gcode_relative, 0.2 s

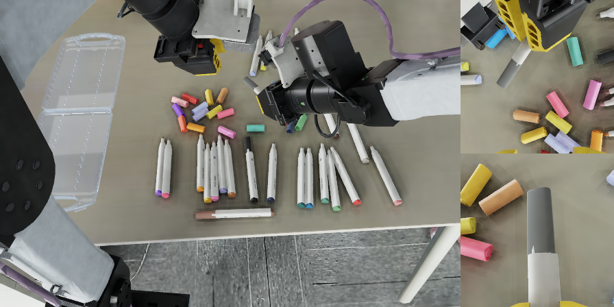R 379 103 57, 48 58 -65, 69 -71 -12, 11. L 337 184 196, 22 -42 -88, -95 12 -30, 22. Camera -79 110 606, 52 8 -85, 8 -100 -4

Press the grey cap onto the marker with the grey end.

T1 G91 G1 X9.3 Y12.6 Z-7.5 A-1.7 B-0.9 C-0.5 S0.0
T2 G91 G1 X7.3 Y29.9 Z13.1 A-1.6 B6.0 C6.0 S23.4
